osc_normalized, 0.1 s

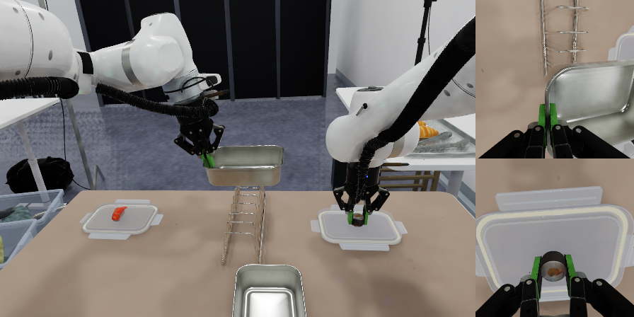R 604 -315 28, 0 0 -100, -7 -100 0, 32. L 607 64 203, -3 -23 -97, -8 -97 23, 6. Camera -138 -65 557, 90 7 -42, 5 -100 -5

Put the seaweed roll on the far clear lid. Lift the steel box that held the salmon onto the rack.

[-0.002, -0.001, 0.005, 0.004, 0.001, -0.002, 0.83, 0.000, 0.000, 0.000, 0.000, 0.000, 0.000, 1.00]
